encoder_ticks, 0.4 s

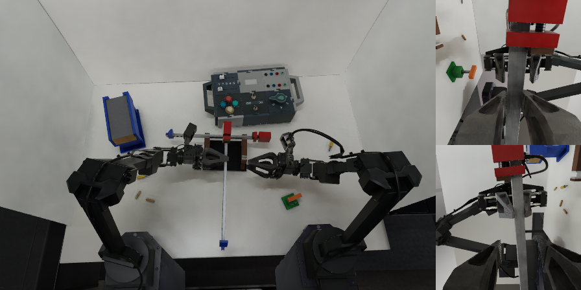R joints 2 17 57 -81 -87 105, 252 -76 210, 12 99 1, 0 1 -100, 41. L joints -16 19 42 -98 80 66, 272 6 207, -7 -99 -9, -8 -8 99, 15. Camera -20 32 1017, 39 -1 -92, -4 -100 -1
2067,2244,2697,1132,1062,3241,41,1862,2268,2530,933,2959,2798,15

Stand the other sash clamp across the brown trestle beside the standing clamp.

2102,2262,2656,1102,1058,3260,42,1864,2291,2555,867,2992,2814,0
